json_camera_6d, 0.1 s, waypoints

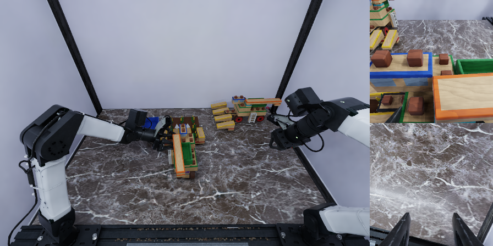R 336 77 615, -10 44 89, 96 -19 20, 43. L -48 76 751, 94 21 27, 8 64 -76, 63. Camera 660, -1 -76 -65
{"right": {"position": [0.336, 0.077, 0.615], "rotation": [-0.259, -0.876, 0.407, 0.961, -0.191, 0.201], "gripper": 0.043}, "left": {"position": [-0.048, 0.076, 0.751], "rotation": [0.334, -0.736, -0.589, 0.077, 0.644, -0.761], "gripper": 0.063}}

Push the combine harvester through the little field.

{"right": {"position": [0.336, 0.077, 0.615], "rotation": [-0.257, -0.881, 0.397, 0.961, -0.189, 0.202], "gripper": 0.043}, "left": {"position": [-0.052, 0.063, 0.775], "rotation": [0.325, -0.724, -0.609, 0.028, 0.651, -0.758], "gripper": 0.022}}
